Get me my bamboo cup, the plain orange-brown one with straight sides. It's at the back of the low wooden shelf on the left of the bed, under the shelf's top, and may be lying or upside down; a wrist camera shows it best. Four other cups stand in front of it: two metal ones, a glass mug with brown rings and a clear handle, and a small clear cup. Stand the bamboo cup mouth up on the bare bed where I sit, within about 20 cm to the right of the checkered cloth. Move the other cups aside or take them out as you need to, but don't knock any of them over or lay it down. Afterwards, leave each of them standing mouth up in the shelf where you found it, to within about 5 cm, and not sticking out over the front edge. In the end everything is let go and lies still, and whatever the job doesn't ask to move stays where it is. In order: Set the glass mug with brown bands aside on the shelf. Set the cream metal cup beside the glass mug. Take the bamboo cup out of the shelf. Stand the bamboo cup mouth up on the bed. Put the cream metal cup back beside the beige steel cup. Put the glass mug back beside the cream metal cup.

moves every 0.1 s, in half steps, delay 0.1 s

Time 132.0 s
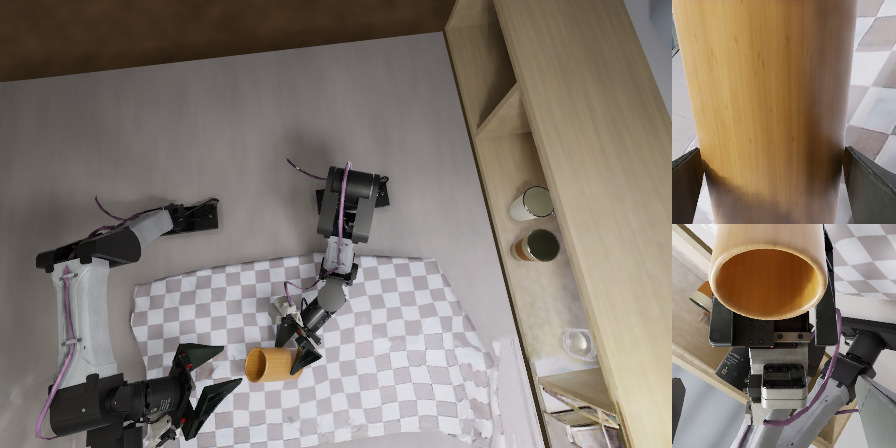C577 R453678218568573504438555557087 L473704215430499428440555558071

R509500506 L486480505494504502490
R509500506 L486480505494504502490
R509498506 L489480505494502502490
R509500506 L489480505494502502490
R509500506 L491482504494502502490
R509500506 L492482503494502502490
R509498506 L492482503
R509500506 L492482503
R506498505 L492482503
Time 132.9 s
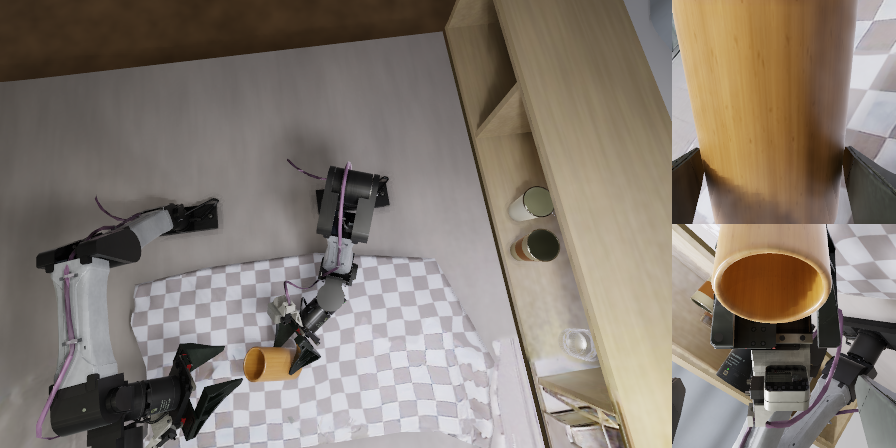C577 R453678218568573504439555557087 L473703215430499429440555558071

R506500505 L492482503
R506498505 L492482503
R506498505 L492482503
R506498505 L492484503
R506498505 L497486502
R506498505 L498488501
R505498504 L498488501
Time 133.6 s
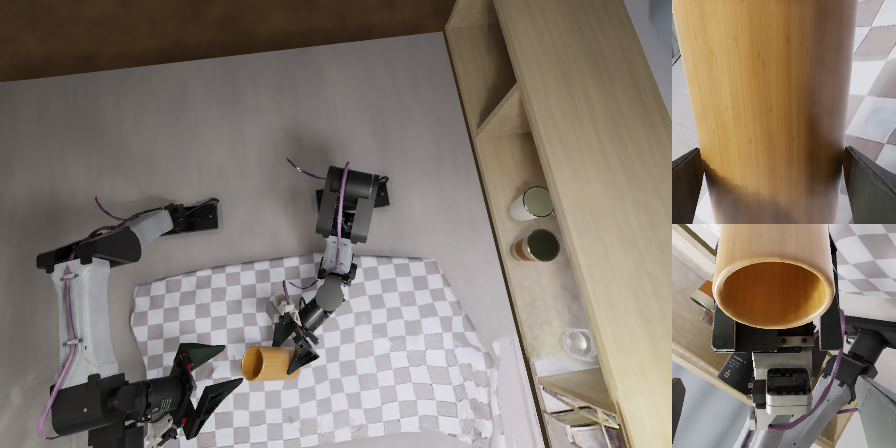C577 R453678218568573504439554557087 L472703215429498430441555558071

R505496504 L500488500
R505496504 L500488500
R505498504 L500488500
R505498504 L500490500
R504498502 L500490500
R502498503 L500490500
R502498503 L498490501
R502498503 L499490503
R502498503 L501490502
R504498502 L501490502
R504498502 L501490502
R508504502 L501490502
R513512501 L501490502
R523530499 L500490500
R532544497 L501492502
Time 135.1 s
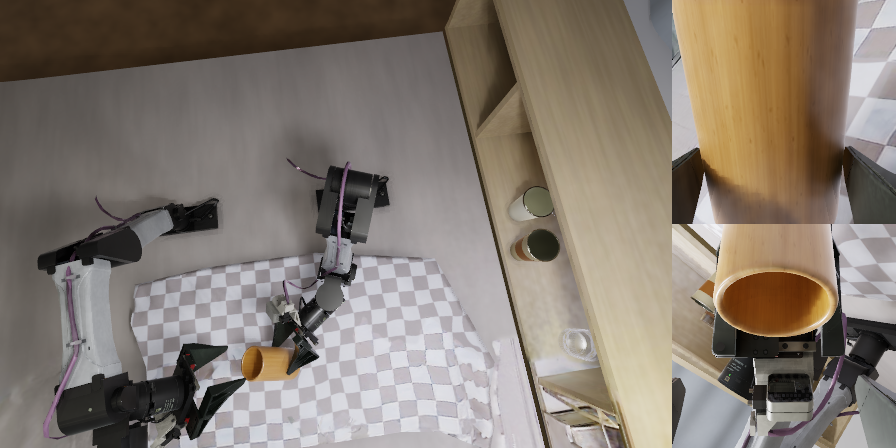C577 R455680217569572504439556556087 L472702215429498430441556558071

R537546501 L501494502
R535542505506500501500 L500494500
R528534505506502501500 L500496500
R522532504506502501500 L500496500
R517530503507502503500 L501496502
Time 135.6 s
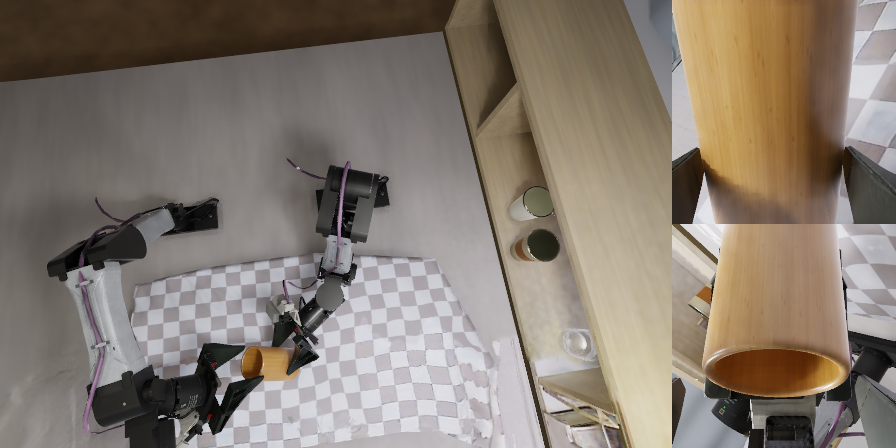C577 R462688217570571504439557556087 L472702215429497430441556558071

R517524503 L500496500
R516524501 L500496500
R513526501 L501496502
R507526500505502504500 L500496500
R509526499 L500496500
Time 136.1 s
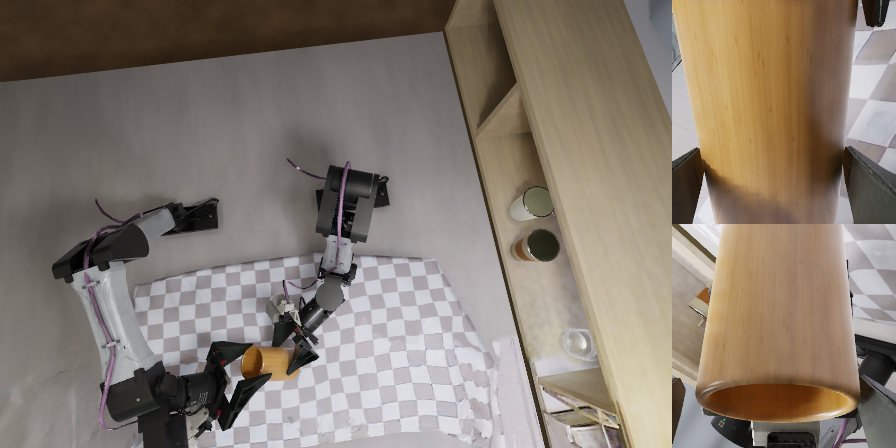C577 R465690218571571505440557556087 L472702215429497430441556558071

R509528499 L500496500
R509528499503502505500 L501496502
R504526499503502505500 L500496500
R502524499503502505500 L500496500
R499520498503502505500
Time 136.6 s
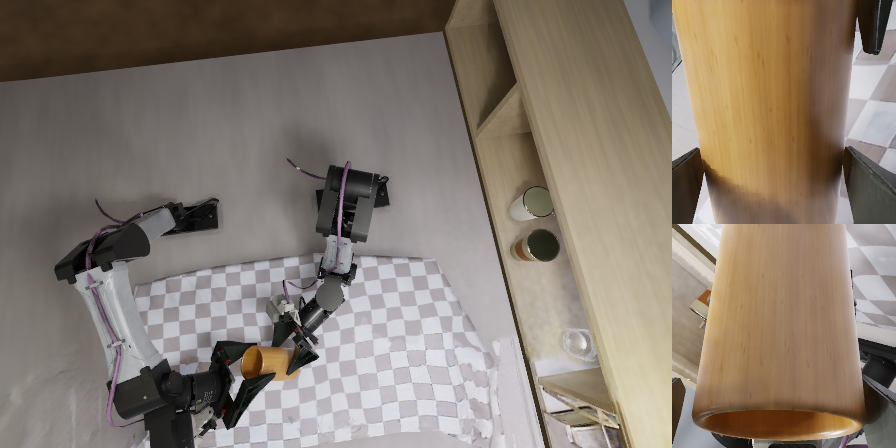C577 R467691218571571504440557556087 L472702215429497430440556558071

R499518498503500505500
R500516500
R499516498
R499516498
R499516498
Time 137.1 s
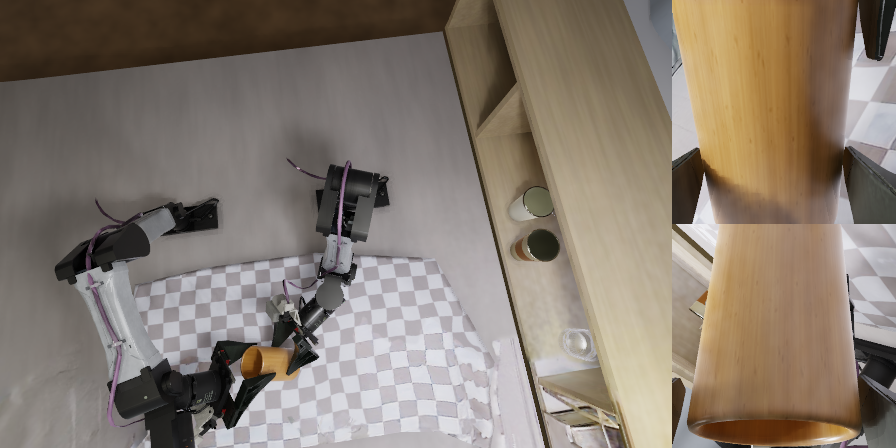C577 R467691218571571504440557556087 L472701215429497430440556558071

R499516498
R499516498
R499514498
R500510500
hold
hold
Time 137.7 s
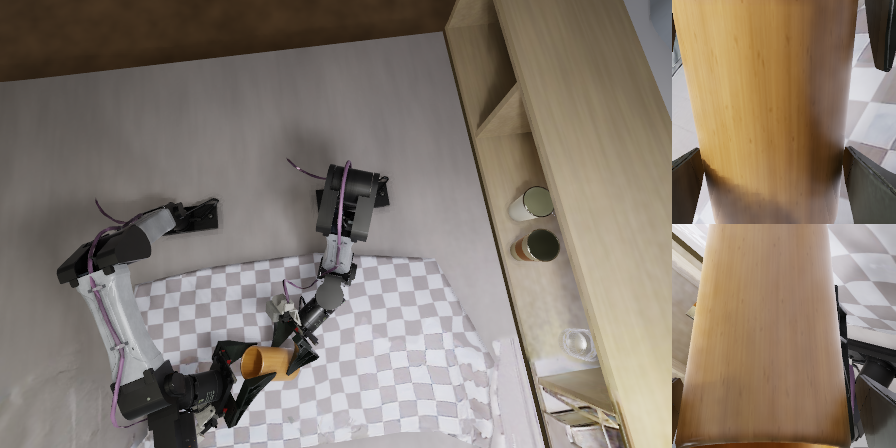C577 R466694218569572505439555557087 L472701215429497430440556558071

hold
R502500499500500500460
R502498499500500500460
R502500499500500500460
R502498499500500500460
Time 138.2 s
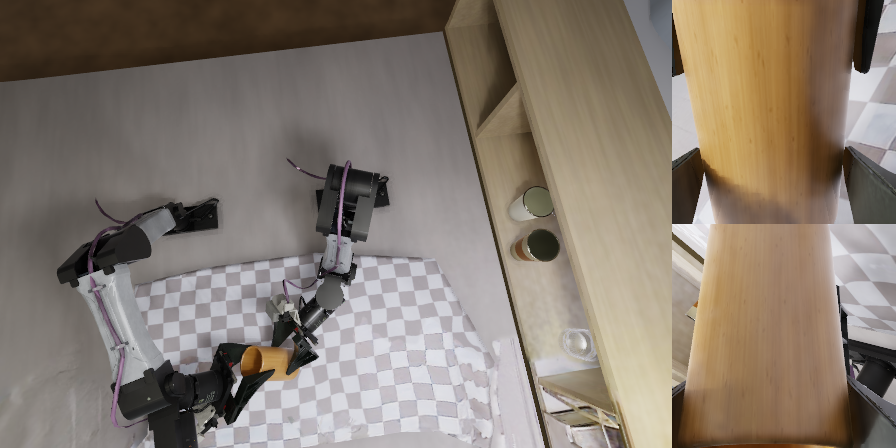C577 R466694218569572505439555557072 L471701215429497430441556558071

R502500499500500500460
hold
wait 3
L500500500500500500517
L500500500500500500517
L500500500500500500515
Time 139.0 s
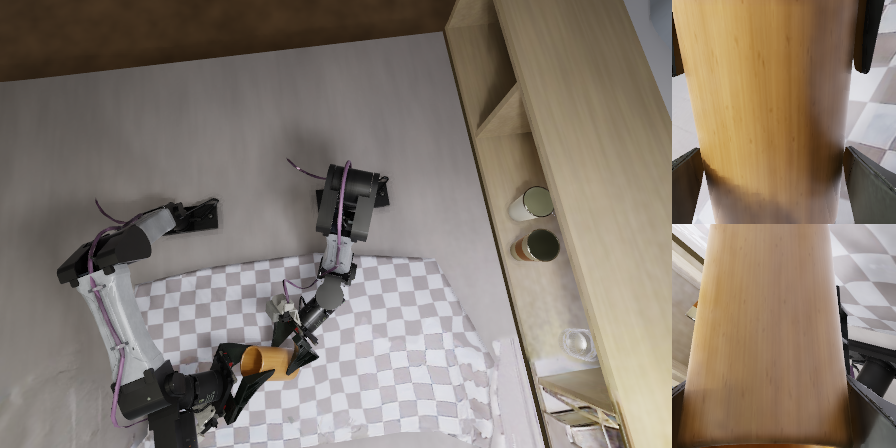C577 R467695218568573505438554558072 L471700215429496430440556557086

R500492500 L501506502
R500488500 L499512503
R500486500 L499512503
R500486500 L501512502
R498486497 L508510509
R495486493 L515510514
R488484486 L533506531504498499500
R480486477 L550506545506496501500
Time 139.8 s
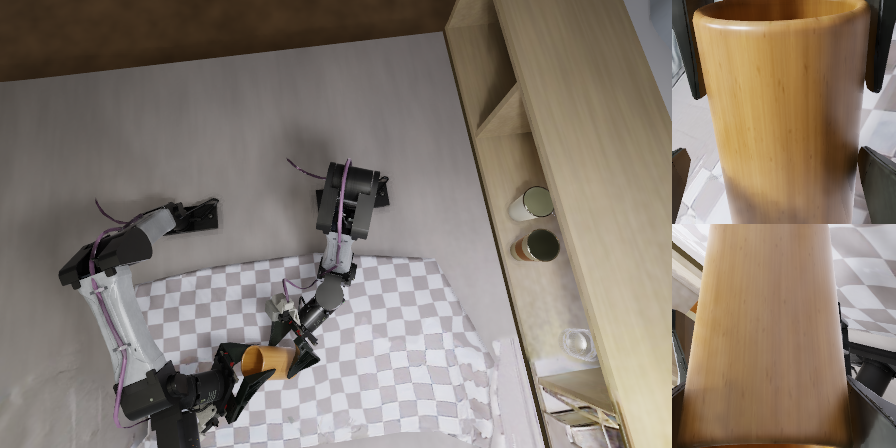C577 R466695218568573507438552558072 L471698216428495430441557557086

R465488473498504497490 L572512545508486504500
R448488470499510498490 L584522537512478507500
R427486475503520501490 L588532529518470509500
R415486483504526502490 L592532522519462514500
R431486494504524502490 L575528514516466513500
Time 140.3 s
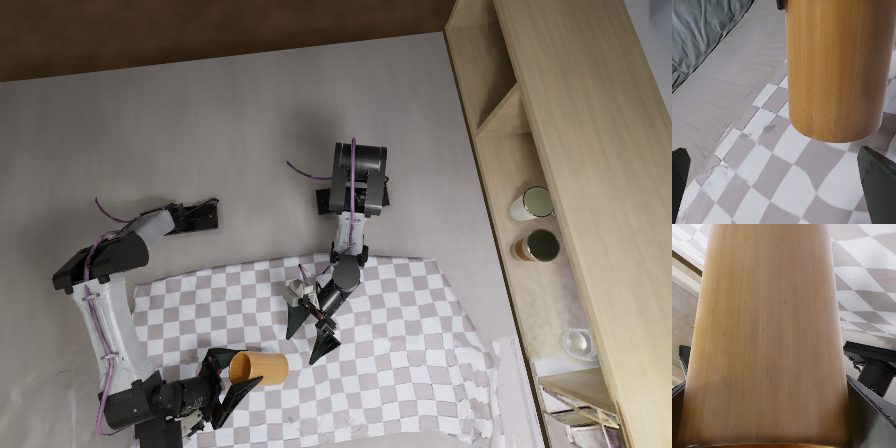C577 R457697213566575505442548565072 L486696223438493422432554549086

R426478502505526504490 L574532510519464514500
R422468503502530503490 L580532511519462514500
R426464505502530503490 L580532511518464512500
R416470502503534505490 L583536511519462514500
R413474504507534507490 L587540513520460515500
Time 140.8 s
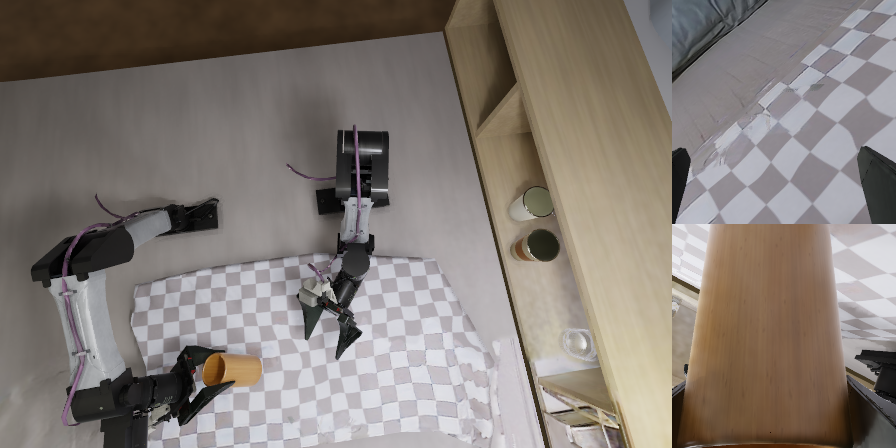C577 R442698212563578498452540578072 L498695223455492411419547536086

R421478505507532507490 L579540516519462514500
R419478505507534507490 L582538517519462514500
R415478507507534507490 L586540516519460514500
R421478508506532505490 L581538515517462515500
R417480506506534508490 L582538517517462515500
